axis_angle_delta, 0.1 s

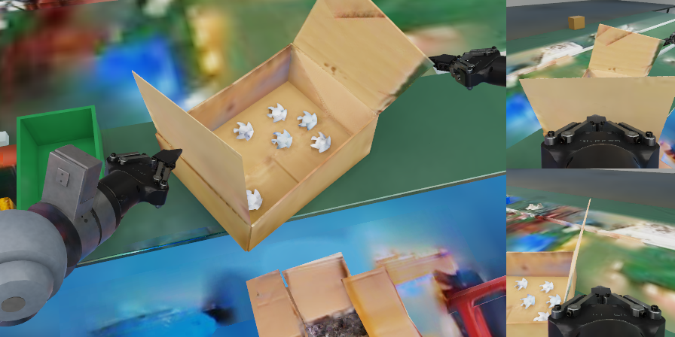R 670 -588 236, 76 40 -51, 47 -88 0, 0. L 536 -97 278, 63 -60 -50, -69 -72 0, 0. Camera 157 -76 850, 49 -18 -85, -25 -97 6

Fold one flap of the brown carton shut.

right position: 0.0 0.0 0.0; rotation: -0.20 -0.55 -0.81 0.1
left position: 0.6 -0.7 0.0; rotation: 0.22 0.33 0.92 0.2
